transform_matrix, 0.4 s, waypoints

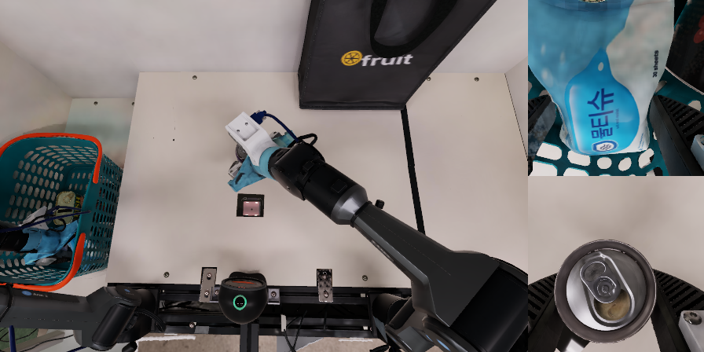R 333 33 262, 39 37 -85, 70 -72 1, 56. L 134 523 38, -5 -20 -98, 56 -81 14, 81. Camera 118 -10 844, 28 2 -96, 1 -100 -1
right matrix: 0.604 0.698 0.385 0.333 0.593 -0.716 0.369 0.033 0.533 0.006 -0.846 0.262; gripper: 0.056
left matrix: 0.824 0.564 -0.048 0.134 0.546 -0.814 -0.199 0.523 -0.151 0.138 -0.979 0.038; gripper: 0.081

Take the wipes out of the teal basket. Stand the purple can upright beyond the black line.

right matrix: 0.606 0.697 0.383 0.329 0.593 -0.717 0.367 0.030 0.530 0.005 -0.848 0.297; gripper: 0.015
left matrix: 0.823 0.566 -0.041 0.136 0.550 -0.813 -0.190 0.529 -0.141 0.133 -0.981 0.074; gripper: 0.041
